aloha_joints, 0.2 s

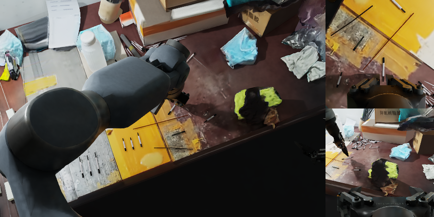R joints -117 71 69 135 26 -30 -31, 300 -328 140, 78 23 -59, 27 -96 -2, 103. L joints 144 87 -78 -69 64 -42 2, 543 -66 25, 12 -17 -98, 82 57 0, 15. Camera 162 125 944, 38 -15 -92, -36 -93 0
[2.509, 1.517, -1.362, -1.206, 1.118, -0.733, 0.042, 0.14, -2.037, 1.237, 1.205, 2.354, 0.448, -0.517, -0.536, 1.00]

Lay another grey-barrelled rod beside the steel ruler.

[2.526, 1.510, -1.355, -1.205, 1.124, -0.717, 0.048, 0.16, -2.037, 1.237, 1.205, 2.354, 0.448, -0.517, -0.536, 1.00]
